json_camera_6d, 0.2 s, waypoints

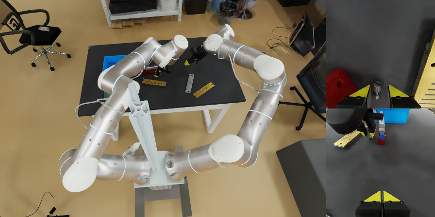R 183 -351 1316, -68 43 59, -14 -87 48, 0. L -50 -270 1301, -43 35 83, -19 86 -46, 21. Camera 1036, -2 -48 -88
{"right": {"position": [0.183, -0.351, 1.316], "rotation": [-0.715, -0.243, -0.655, -0.141, -0.868, 0.477], "gripper": 0.000}, "left": {"position": [-0.050, -0.270, 1.301], "rotation": [0.883, 0.359, 0.302, -0.193, 0.864, -0.464], "gripper": 0.021}}

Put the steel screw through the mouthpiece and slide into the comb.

{"right": {"position": [0.184, -0.351, 1.316], "rotation": [-0.715, -0.245, -0.655, -0.140, -0.868, 0.477], "gripper": 0.000}, "left": {"position": [-0.050, -0.263, 1.310], "rotation": [0.883, 0.362, 0.299, -0.192, 0.860, -0.472], "gripper": 0.017}}
